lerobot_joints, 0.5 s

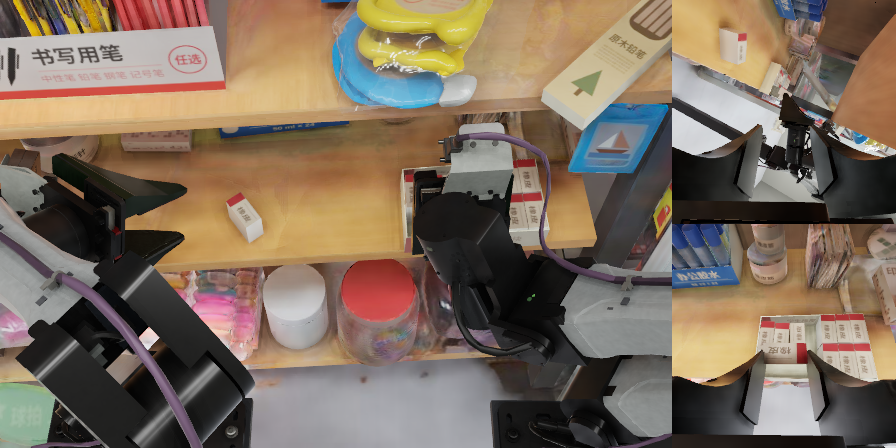R joints 57 58 12 19 48 23, 236 -83 85, 95 9 -31, 9 -100 -2, 43. L joints 52 56 35 -71 64 -5, 173 200 159, 70 -57 -43, 41 -18 90, 53. Camera -249 6 853, 51 4 -86, 2 -100 -3
{"right_j1.pos": 56.9, "right_j2.pos": 58.5, "right_j3.pos": 11.6, "right_j4.pos": 18.8, "right_j5.pos": 48.3, "right_j6.pos": 22.6, "right_grip.pos": 50, "left_j1.pos": 51.5, "left_j2.pos": 55.9, "left_j3.pos": 34.7, "left_j4.pos": -70.5, "left_j5.pos": 64.4, "left_j6.pos": -4.5, "left_grip.pos": 61}

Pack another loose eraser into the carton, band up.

{"right_j1.pos": 56.9, "right_j2.pos": 58.3, "right_j3.pos": 11.9, "right_j4.pos": 16.7, "right_j5.pos": 49.4, "right_j6.pos": 22.9, "right_grip.pos": 38, "left_j1.pos": 51.6, "left_j2.pos": 56.0, "left_j3.pos": 34.2, "left_j4.pos": -71.4, "left_j5.pos": 64.2, "left_j6.pos": -4.4, "left_grip.pos": 62}
